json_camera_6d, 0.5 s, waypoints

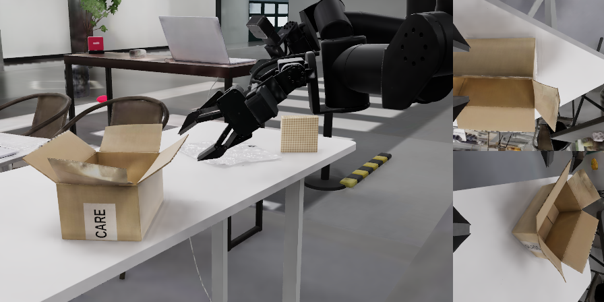R 42 -99 1176, -60 76 -27, -60 -20 78, 0. L -57 -16 929, -81 55 21, -58 -80 -17, 48. Camera 373, 0 -97 -25
{"right": {"position": [0.042, -0.099, 1.176], "rotation": [-0.534, -0.622, -0.572, -0.600, -0.198, 0.775], "gripper": 0.000}, "left": {"position": [-0.057, -0.016, 0.929], "rotation": [-0.075, 0.256, -0.964, -0.580, -0.797, -0.167], "gripper": 0.048}}

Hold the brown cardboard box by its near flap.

{"right": {"position": [0.042, -0.099, 1.176], "rotation": [-0.534, -0.622, -0.572, -0.600, -0.198, 0.775], "gripper": 0.000}, "left": {"position": [-0.094, 0.007, 0.934], "rotation": [-0.069, 0.244, -0.967, -0.570, -0.805, -0.163], "gripper": 0.039}}
